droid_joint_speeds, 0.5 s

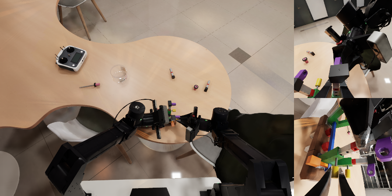R joints 0 87 36 17 -63 -95, 334 -152 123, 36 89 -27, 53 4 84, 11. L joints -42 105 64 24 39 26, 323 -111 171, 14 -96 -25, -97 -9 -21, 10. Camera 48 6 877, 48 -1 -88, -3 -100 -1

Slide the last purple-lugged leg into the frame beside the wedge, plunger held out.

[0.00, 0.00, 0.00, -0.01, -0.01, 0.00, 1.00, 0.01, 0.08, -0.03, 0.11, 0.02, 0.01, 1.00]
